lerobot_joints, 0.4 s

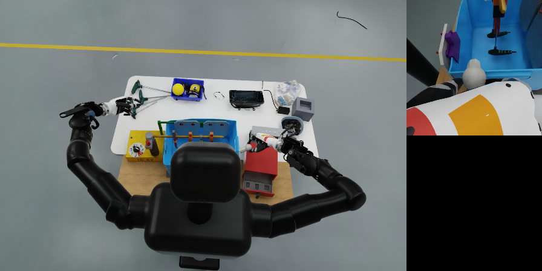R joints 64 -67 4 99 -51 9 -2, 381 -213 236, -17 81 -56, 98 11 -15, 29, tips -40 126 185, -43 176 203, -47 126 145, -65 132 133, -87 137 128. L joints -75 48 5 -35 -10 -46 17, 532 320 336, 26 -97 0, 82 22 -53, 30, tips 36 105 197, 39 170 208, 41 119 149, 61 124 139, 84 127 136. Camera -169 -10 1284, 50 2 -87, 6 -100 2
{"right_j1.pos": 64.3, "right_j2.pos": -67.3, "right_j3.pos": 3.7, "right_j4.pos": 99.4, "right_j5.pos": -51.1, "right_j6.pos": 8.5, "right_j7.pos": -2.0, "right_grip.pos": 30, "right_thumb_x.pos": -40.4, "right_thumb_y.pos": 125.9, "right_thumb_z.pos": 185.2, "right_index_x.pos": -43.4, "right_index_y.pos": 176.4, "right_index_z.pos": 202.6, "right_middle_x.pos": -46.5, "right_middle_y.pos": 125.7, "right_middle_z.pos": 145.0, "right_ring_x.pos": -65.0, "right_ring_y.pos": 131.7, "right_ring_z.pos": 132.8, "right_little_x.pos": -87.3, "right_little_y.pos": 136.8, "right_little_z.pos": 128.3, "left_j1.pos": -74.5, "left_j2.pos": 48.1, "left_j3.pos": 5.4, "left_j4.pos": -35.4, "left_j5.pos": -10.4, "left_j6.pos": -46.0, "left_j7.pos": 16.8, "left_grip.pos": 30, "left_thumb_x.pos": 36.2, "left_thumb_y.pos": 105.0, "left_thumb_z.pos": 196.5, "left_index_x.pos": 38.7, "left_index_y.pos": 170.5, "left_index_z.pos": 208.4, "left_middle_x.pos": 41.2, "left_middle_y.pos": 119.2, "left_middle_z.pos": 149.2, "left_ring_x.pos": 61.4, "left_ring_y.pos": 124.0, "left_ring_z.pos": 139.4, "left_little_x.pos": 84.2, "left_little_y.pos": 126.9, "left_little_z.pos": 136.4}

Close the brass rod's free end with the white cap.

{"right_j1.pos": 57.5, "right_j2.pos": -61.1, "right_j3.pos": 9.5, "right_j4.pos": 91.9, "right_j5.pos": -38.1, "right_j6.pos": 9.7, "right_j7.pos": 1.1, "right_grip.pos": 0, "right_thumb_x.pos": -40.5, "right_thumb_y.pos": 125.8, "right_thumb_z.pos": 185.2, "right_index_x.pos": -43.4, "right_index_y.pos": 176.4, "right_index_z.pos": 202.6, "right_middle_x.pos": -46.5, "right_middle_y.pos": 125.7, "right_middle_z.pos": 145.0, "right_ring_x.pos": -65.0, "right_ring_y.pos": 131.7, "right_ring_z.pos": 132.8, "right_little_x.pos": -87.4, "right_little_y.pos": 136.8, "right_little_z.pos": 128.4, "left_j1.pos": -74.5, "left_j2.pos": 48.1, "left_j3.pos": 5.4, "left_j4.pos": -35.4, "left_j5.pos": -10.4, "left_j6.pos": -46.0, "left_j7.pos": 16.8, "left_grip.pos": 36, "left_thumb_x.pos": 36.3, "left_thumb_y.pos": 105.8, "left_thumb_z.pos": 196.5, "left_index_x.pos": 38.7, "left_index_y.pos": 170.4, "left_index_z.pos": 208.4, "left_middle_x.pos": 41.2, "left_middle_y.pos": 119.2, "left_middle_z.pos": 149.2, "left_ring_x.pos": 61.4, "left_ring_y.pos": 124.0, "left_ring_z.pos": 139.4, "left_little_x.pos": 84.2, "left_little_y.pos": 126.9, "left_little_z.pos": 136.5}
